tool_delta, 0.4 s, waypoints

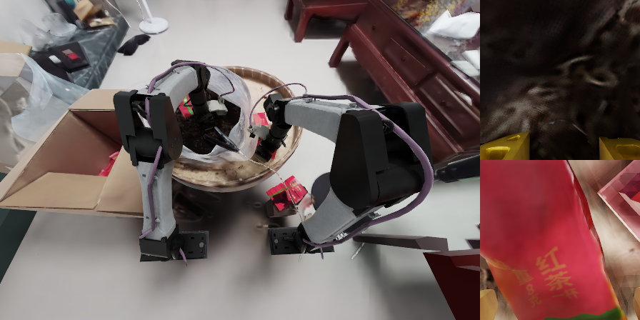R 129 529 291, -6 100 2, 58 2 81, 81. L -140 517 419, 1 100 4, 41 3 -91, 36. Camera 981, 2 91 42, 100 -2 0

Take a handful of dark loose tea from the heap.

R502502505499502502499 L497501514498498499499
